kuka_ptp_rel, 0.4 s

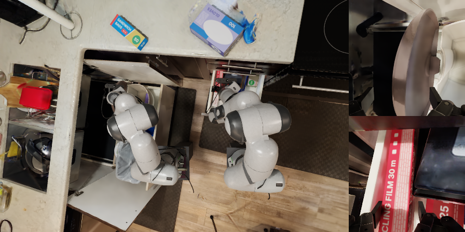R joints 0 42 12 -145 -1 210 12, 492 -98 480, 39 19 -90, -4 -97 -23, 59. L joints -6 45 37 -129 -41 186 65, 434 682 568, 9 55 -83, -8 -83 -55, 88. Camera 302 -92 1775, -1 24 -97, -2 -97 -24

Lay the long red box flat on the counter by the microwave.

R: PTP_REL {A1 9.53, A2 -0.81, A3 -3.99, A4 0.72, A5 10.26, A6 -1.48, A7 -1.97}
R: GRIP(53.0)
L: PTP_REL {A1 0.54, A2 0.16, A3 -0.41, A4 0.15, A5 0.14, A6 0.61, A7 -0.07}
L: GRIP(88.4)
